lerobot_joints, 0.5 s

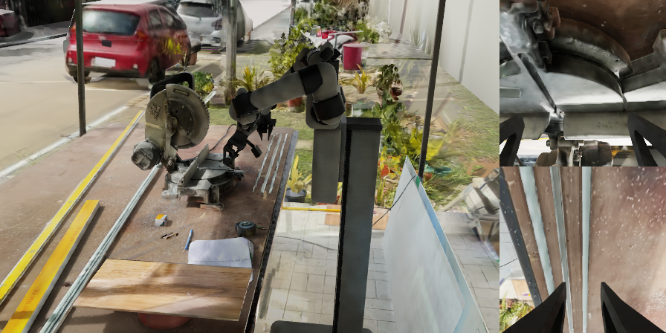R joints -70 78 -98 -64 -4 -19 -42, 271 -585 129, 0 -14 -99, 100 0 1, 29. L joints -71 1 -90 -95 -50 7 -70, 379 -183 158, 47 -5 -88, 8 100 -1, 89. Camera 12 1789 853, 13 -93 -34, -99 -14 0
{"right_j1.pos": -69.9, "right_j2.pos": 78.4, "right_j3.pos": -98.0, "right_j4.pos": -64.2, "right_j5.pos": -3.7, "right_j6.pos": -19.4, "right_j7.pos": -42.0, "right_grip.pos": 32, "left_j1.pos": -71.3, "left_j2.pos": 0.6, "left_j3.pos": -90.3, "left_j4.pos": -95.3, "left_j5.pos": -50.2, "left_j6.pos": 6.6, "left_j7.pos": -70.4, "left_grip.pos": 99}

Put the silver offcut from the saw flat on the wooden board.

{"right_j1.pos": -69.9, "right_j2.pos": 78.4, "right_j3.pos": -98.0, "right_j4.pos": -64.2, "right_j5.pos": -3.7, "right_j6.pos": -19.4, "right_j7.pos": -42.0, "right_grip.pos": 33, "left_j1.pos": -69.9, "left_j2.pos": -6.1, "left_j3.pos": -90.1, "left_j4.pos": -88.6, "left_j5.pos": -52.5, "left_j6.pos": 2.4, "left_j7.pos": -68.4, "left_grip.pos": 100}
